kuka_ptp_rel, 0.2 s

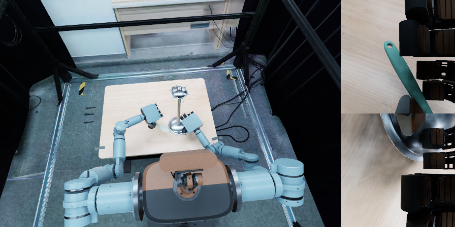R joints 127 -94 0 30 -96 -51 -40, 503 -83 18, 22 -8 -97, -98 -3 -22, 14, tips -72 -81 100, -70 -101 105, -49 -116 107, -14 -82 62, 5 -92 53. L joints -111 -95 -95 65 -63 -60 -67, 525 137 75, 19 42 -89, 77 -62 -12, 11, tips -72 84 98, -70 109 105, -43 107 97, -12 82 61, 8 91 52. Camera -108 49 1238, 50 -3 -87, -8 -100 -2

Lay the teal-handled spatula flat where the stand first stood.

R: GRIP(16.2)
L: PTP_REL {A1 0.26, A2 0.56, A3 -3.25, A4 -6.08, A5 -2.25, A6 2.85, A7 0.62}
L: GRIP(8.4)
